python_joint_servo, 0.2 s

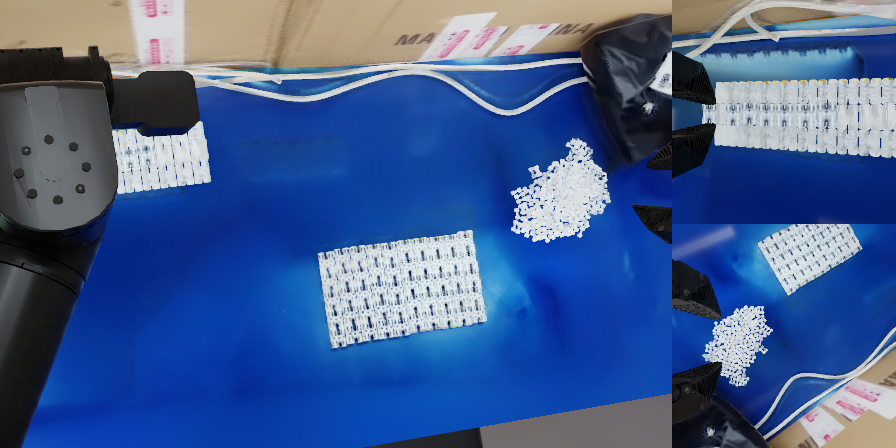R joints 28 -57 3 -134 -4 56 42, 266 -285 141, 18 29 -94, 86 -51 0, 44. L joints -9 27 -28 -87 -71 28 -83, 369 306 29, 0 18 -98, -100 -4 0, 19. Camera 184 179 851, 11 -20 -97, -14 -97 19
right.servo_j([0.492, -0.987, 0.050, -2.343, -0.071, 0.978, 0.726])
right.gripper.move(0.044)
left.servo_j([-0.156, 0.464, -0.493, -1.522, -1.232, 0.485, -1.443])
left.gripper.move(0.019)

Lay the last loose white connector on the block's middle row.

right.gripper.move(0.045)
left.servo_j([-0.161, 0.452, -0.500, -1.509, -1.235, 0.486, -1.436])
left.gripper.move(0.012)
